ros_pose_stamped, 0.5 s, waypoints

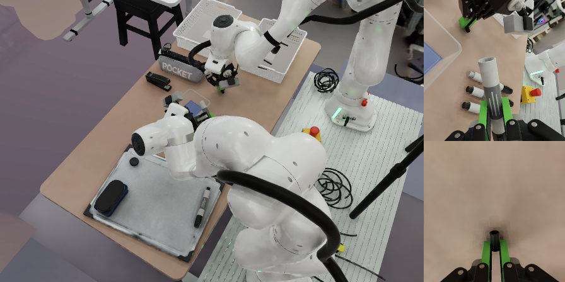R 485 -158 20, 0 1 -100, 65 76 0, 13. L 414 79 134, -20 -83 -52, -61 -30 73, 19. Camera 50 710 1151, 26 -46 -85, -87 -49 0
right_pose: {position: {x: 0.4852, y: -0.1584, z: 0.0200}, orientation: {x: -0.348, y: -0.937, z: -0.002, w: 0.003}}
right_gripper: {position: 0.0128}
left_pose: {position: {x: 0.4137, y: 0.0787, z: 0.1338}, orientation: {x: 0.804, y: -0.334, z: 0.079, w: 0.486}}
left_gripper: {position: 0.0187}

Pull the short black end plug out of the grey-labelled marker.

right_pose: {position: {x: 0.4849, y: -0.1583, z: 0.0210}, orientation: {x: -0.348, y: -0.937, z: 0.000, w: 0.000}}
right_gripper: {position: 0.0283}
left_pose: {position: {x: 0.4139, y: 0.0786, z: 0.1339}, orientation: {x: 0.804, y: -0.334, z: 0.079, w: 0.486}}
left_gripper: {position: 0.0000}
